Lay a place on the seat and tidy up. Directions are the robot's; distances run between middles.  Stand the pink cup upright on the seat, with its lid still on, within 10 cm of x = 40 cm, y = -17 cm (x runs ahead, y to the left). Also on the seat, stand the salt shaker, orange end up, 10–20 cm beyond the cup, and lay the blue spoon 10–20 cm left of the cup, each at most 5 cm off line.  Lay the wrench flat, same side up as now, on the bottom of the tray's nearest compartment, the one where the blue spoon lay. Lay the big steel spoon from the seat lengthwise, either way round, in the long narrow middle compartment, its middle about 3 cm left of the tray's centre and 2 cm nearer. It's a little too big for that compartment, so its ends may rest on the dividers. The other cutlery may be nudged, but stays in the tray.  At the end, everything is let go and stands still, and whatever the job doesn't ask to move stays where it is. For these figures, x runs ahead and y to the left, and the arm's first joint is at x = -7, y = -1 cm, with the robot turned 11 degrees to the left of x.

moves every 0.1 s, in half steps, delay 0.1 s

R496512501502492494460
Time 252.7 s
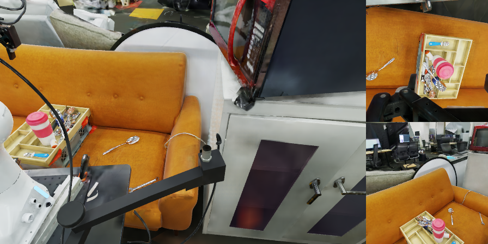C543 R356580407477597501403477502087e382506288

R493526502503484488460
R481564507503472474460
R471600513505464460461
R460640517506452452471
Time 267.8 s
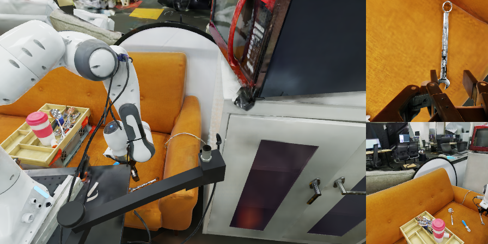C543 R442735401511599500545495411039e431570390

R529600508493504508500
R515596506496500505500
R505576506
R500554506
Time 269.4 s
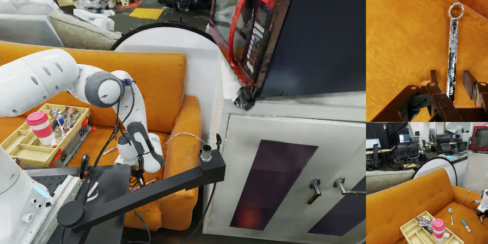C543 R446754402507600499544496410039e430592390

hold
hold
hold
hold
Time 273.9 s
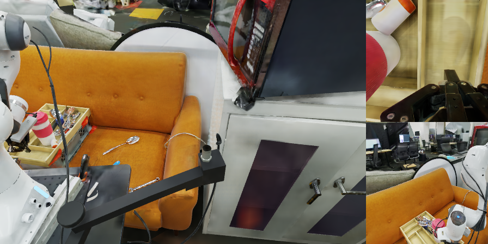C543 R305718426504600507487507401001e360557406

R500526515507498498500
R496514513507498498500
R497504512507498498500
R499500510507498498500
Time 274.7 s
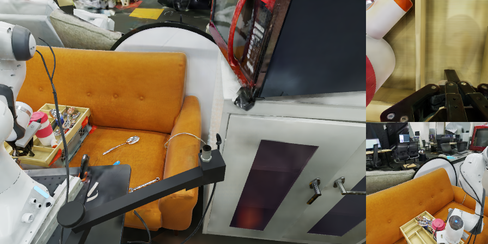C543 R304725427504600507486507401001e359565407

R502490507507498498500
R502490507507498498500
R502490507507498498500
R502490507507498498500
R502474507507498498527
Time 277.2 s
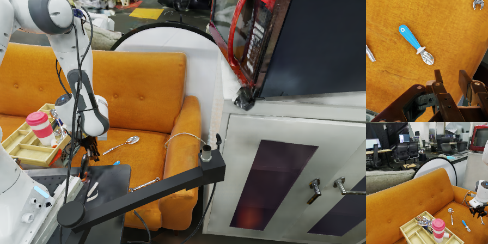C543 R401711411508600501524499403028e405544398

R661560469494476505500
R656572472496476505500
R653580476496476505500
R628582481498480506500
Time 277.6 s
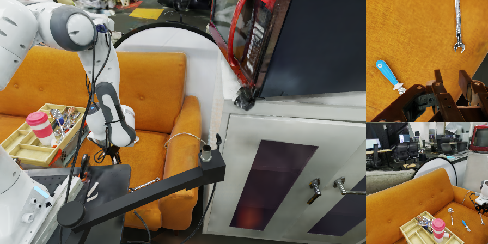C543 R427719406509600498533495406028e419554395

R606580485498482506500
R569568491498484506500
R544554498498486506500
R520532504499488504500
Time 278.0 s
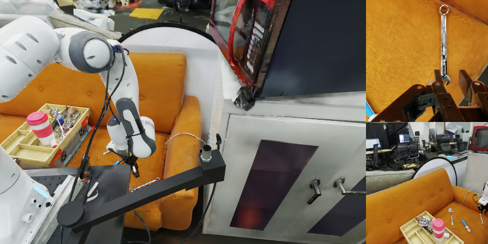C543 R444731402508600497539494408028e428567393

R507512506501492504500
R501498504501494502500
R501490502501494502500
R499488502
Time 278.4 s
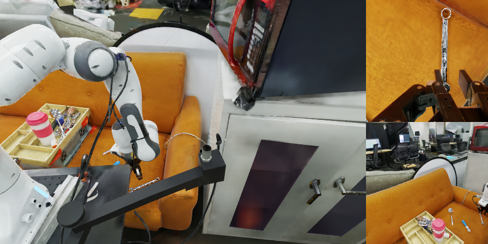C543 R445735403508600497541494409028e429573393

R499488502
R498488501
R498488501
R499490502
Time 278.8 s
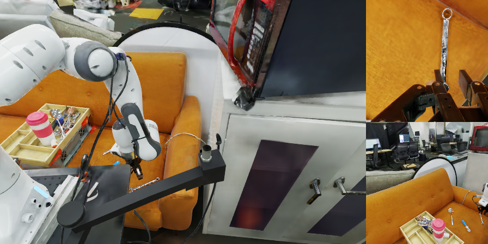C543 R445735403507600497544494411028e429573393

R499490502
R500492500
R499494498
R497496497
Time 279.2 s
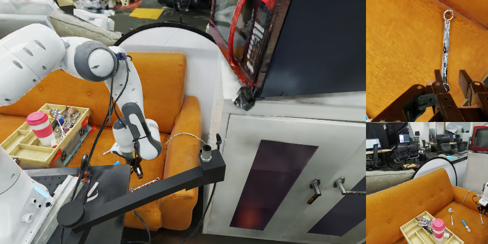C543 R446734403507600498544495410028e429572392

R495498494
R495498496
hold
hold
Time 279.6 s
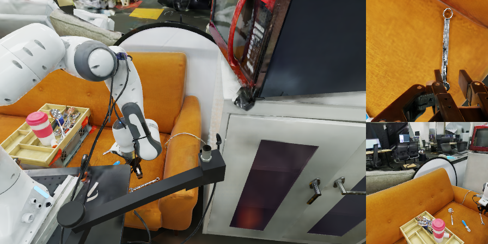C543 R445733403506600498543495410028e429572392

hold
hold
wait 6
R502508499499500498505
R502514499498500499505
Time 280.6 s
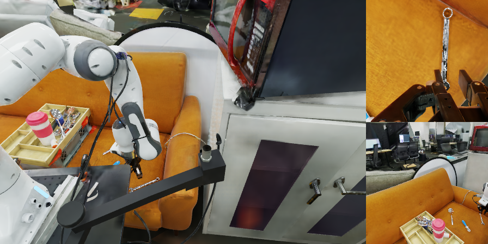C543 R445733403506600498543495410028e429571392

R501520498
R501526496
R504532495500502500500
R504536495
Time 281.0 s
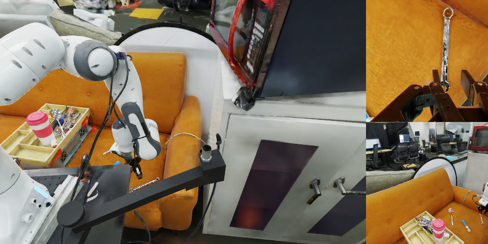C543 R445734403507600498544495410033e429571392

R504538499
R504538501
R503538505
R503540505
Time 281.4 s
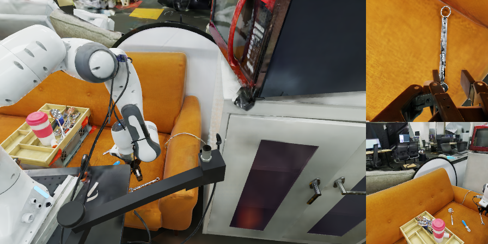C543 R445736402508600497544494410033e429573392

R503542505
R503542505
R505544506501504502500
R505544506
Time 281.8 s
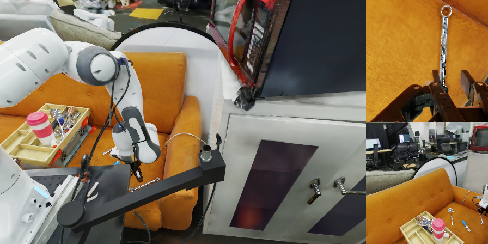C543 R445738401508600497544494410033e429576392

R505544506
R503544505
R503544503
R503542503
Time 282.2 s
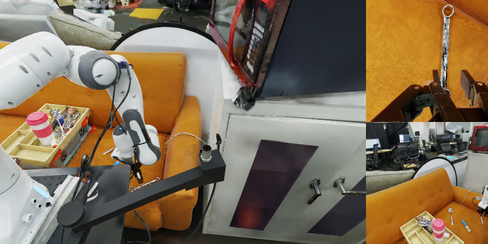C543 R445742402508600497543494410033e429579392

R503542503
R503542503
R504542501
R504542501
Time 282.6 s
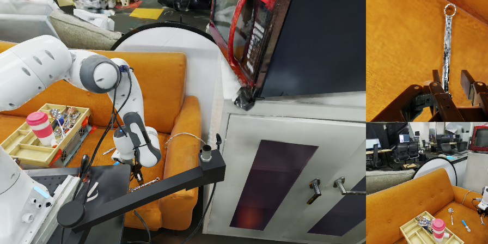C543 R445744402508600497543494410033e429582392

R504544499
R504544499
R506544500
R506542500
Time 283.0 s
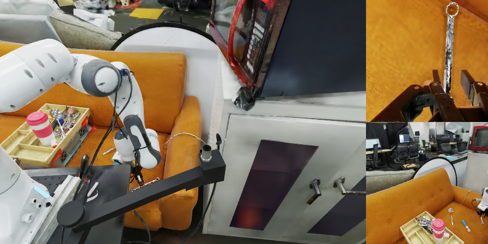C543 R445748402508600497543494410033e429585392

R504540499
R502540499
R502538499
R502536499
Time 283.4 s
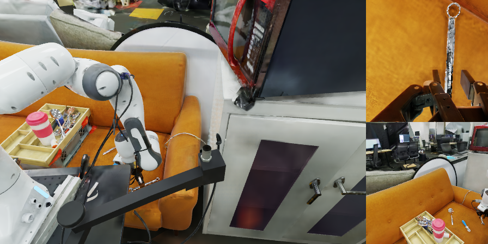C543 R446751402509600497543494410033e429588391

R501534498500502506500
R499532498500502506500
R499530498500502506500
R497528497500502506500
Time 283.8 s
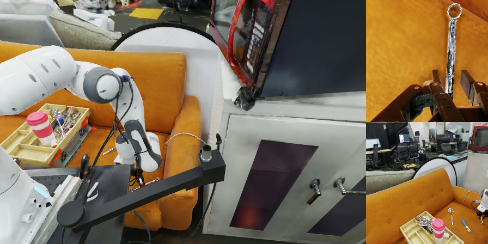C543 R447753402509600498542494410033e429590391

R497526497500502506500
R497526497500502506500
R499524498500502506500
R499524498500502506500
R497524497500502506500
R497524497500502506500
R497524497500502506500
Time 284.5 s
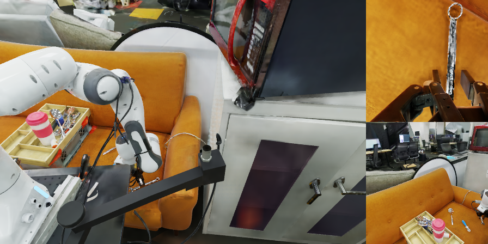C543 R447753402509600498542494410033e429591391

R499524498
R500500500500500500500
hold
hold
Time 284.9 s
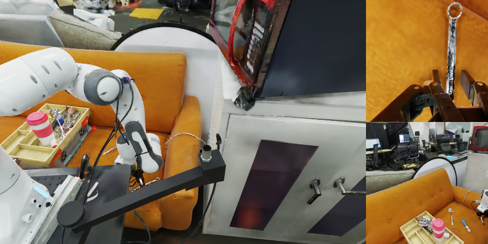C543 R447754402508600497542494409033e429592391

hold
R500500500500500500468
R500500500500500500468
R500502500500500500471
R500502500500500500480
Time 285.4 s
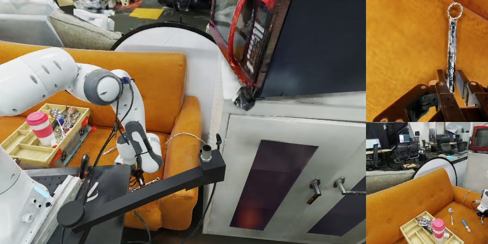C543 R447753402508600497541494409016e429591391

R500502500500500500490
R498504501500500500492
R498506499500498500494
R498506499
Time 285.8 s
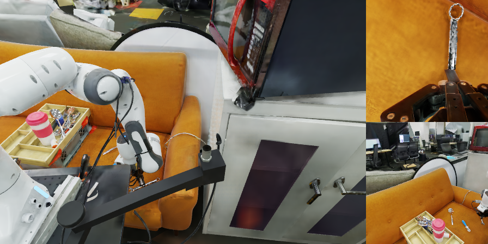C543 R447753402508600497541494409001e429591391

R500504500
R500504500
R500504500
R500504500
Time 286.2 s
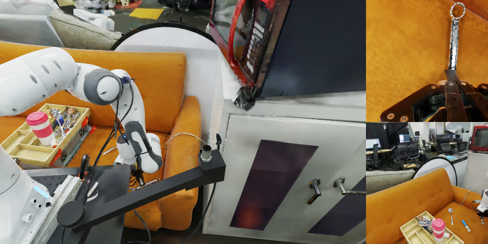C543 R447753402508600497542494409001e429591391

R500504500
R500504500
R500498500500500500523
R500490500500500500523
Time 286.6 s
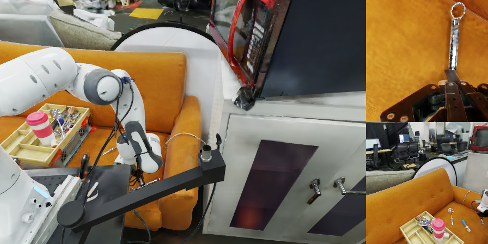C543 R447753402508600497542494409002e429591390

R499486496505502506520
R498482493509504513511
R498480491511504518500
R503478488513504520500
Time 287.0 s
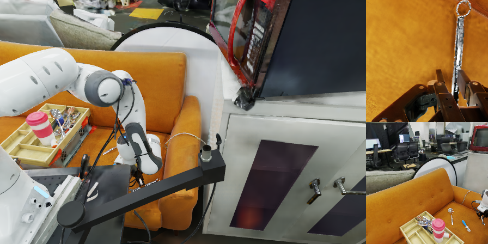C543 R446753402506600499541497409024e431591388

R505478491510504515500
R502478499507502510500
R497480503504498507500
R491480510502496507500
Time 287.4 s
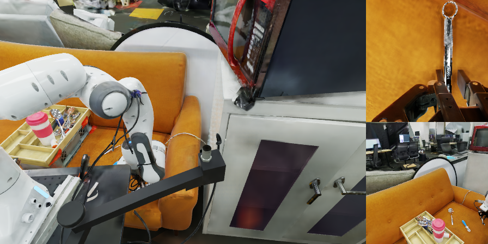C543 R448753399501600503538503407024e439591381

R489480509501496504500
R492480506501496504500
R499482504
R501484502
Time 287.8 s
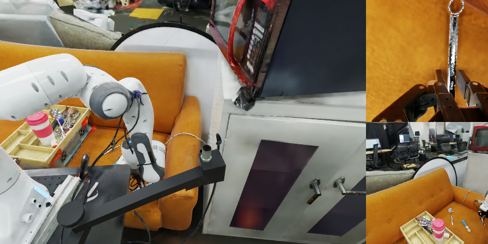C543 R446753400499600504540504408024e439591380

R502488501
R501494498
R499498496
R497500495
